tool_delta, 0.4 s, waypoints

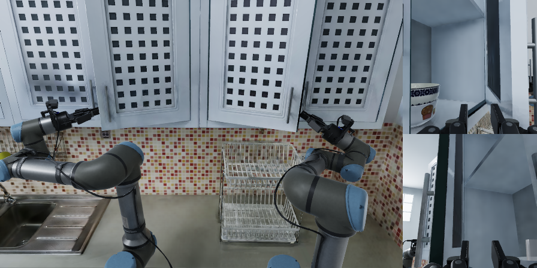R 444 359 1141, -81 -48 33, 38 1 93, 28. L -446 346 1139, 90 -19 40, 41 1 -91, 28. Camera 1057, 0 37 93, 100 0 0

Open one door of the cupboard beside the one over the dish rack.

R499490520502499500501 L497511519498499500499
